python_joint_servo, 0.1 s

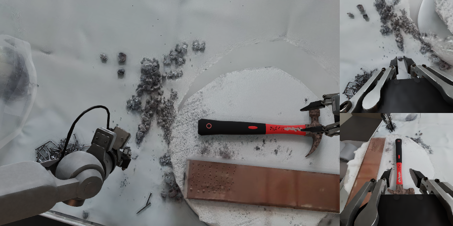R joints -8 48 -36 43 26 22 -83, 504 -232 206, -12 69 -71, 98 17 0, 49. L joints 36 -37 48 -103 -81 21 -38, 374 188 67, 39 -12 -91, -26 -96 1, 17. Camera 148 19 1288, 27 6 -96, 21 -98 0
right.servo_j([-0.139, 0.843, -0.635, 0.757, 0.450, 0.379, -1.454])
right.gripper.move(0.049)
left.servo_j([0.624, -0.638, 0.840, -1.789, -1.420, 0.360, -0.659])
left.gripper.move(0.017)

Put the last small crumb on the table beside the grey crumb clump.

right.gripper.move(0.050)
left.servo_j([0.530, -0.637, 0.802, -1.670, -1.436, 0.436, -0.539])
left.gripper.move(0.000)
